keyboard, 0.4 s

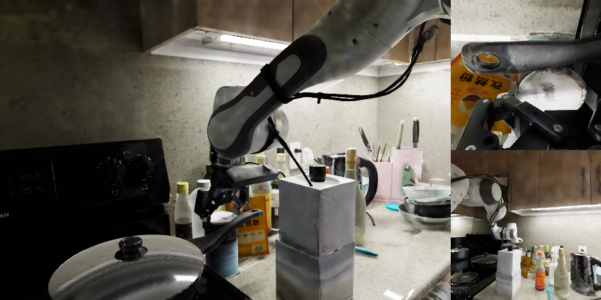R -18 279 697, -11 98 14, -79 0 -62, 88. Camera 396, 0 13 99, 100 3 0

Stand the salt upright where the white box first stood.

-
